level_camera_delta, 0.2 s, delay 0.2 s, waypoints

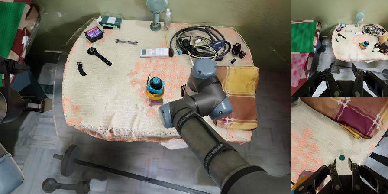R 188 906 406, 0 100 0, 42 0 -91, 46. L -290 528 254, 2 88 48, 100 2 -9, 68. Camera 948, 0 89 45, 100 0 0

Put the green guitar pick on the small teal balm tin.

R500508500500500500486 L501501499500500500499
